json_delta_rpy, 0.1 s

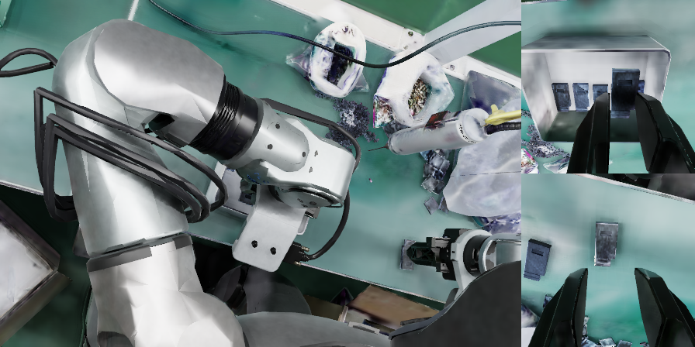R 167 -214 49, -1 1 -100, -22 98 1, 32. L 171 47 79, -1 1 -100, 6 100 1, 18. Camera 72 229 689, 18 -28 -94, 28 -90 32

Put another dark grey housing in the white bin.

{"right": {"position": {"x": -0.4, "y": 0.5, "z": 0.2}, "grip": 0.40}, "left": {"position": {"x": -0.1, "y": -0.4, "z": 0.0}, "grip": 0.14}}
